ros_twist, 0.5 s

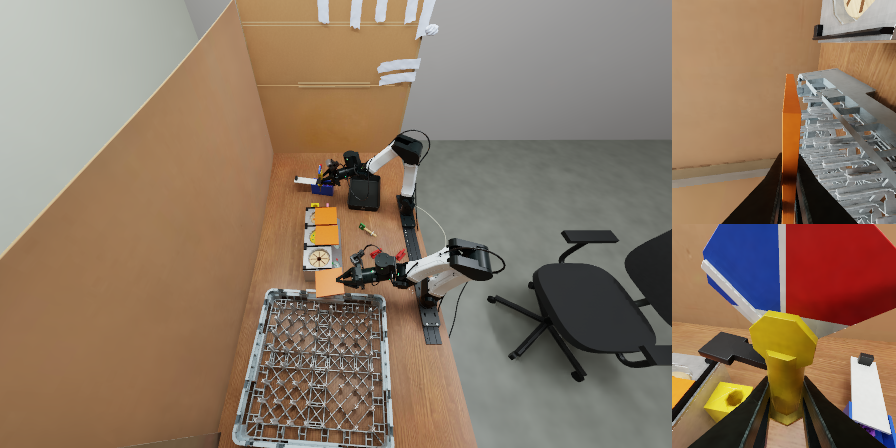R 455 -332 183, 96 19 -22, 20 -98 0, 23. L 364 216 180, 98 9 -18, -18 0 -98, 8. Camera 379 622 1060, 0 -61 -79, -100 0 0

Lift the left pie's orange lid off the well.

right_twist: {linear: {x: -0.049, y: -0.122, z: -0.011}, angular: {x: 0.00, y: 0.04, z: -0.21}}
right_gripper: {position: 0.000}
left_twist: {linear: {x: 0.013, y: 0.026, z: 0.027}, angular: {x: -0.02, y: -0.05, z: 0.00}}
left_gripper: {position: 0.000}
